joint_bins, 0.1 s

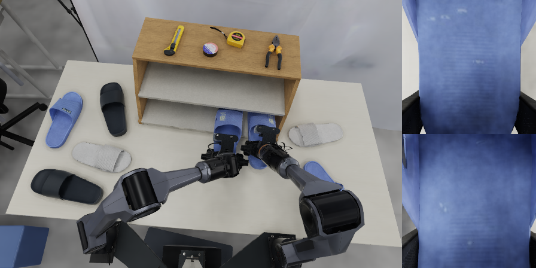R joints 9 101 -44 -38 15 55, 351 -226 47, 47 -5 -88, -8 -100 1, 82. L joints -64 126 -92 26 50 -72, 300 -88 55, 42 -4 -91, -6 -100 1, 75. Camera 2 -4 893, 42 1 -91, 8 -100 3

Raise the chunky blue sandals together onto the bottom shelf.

125 136 116 144 133 111 110 133 135 114 123 133 137 94
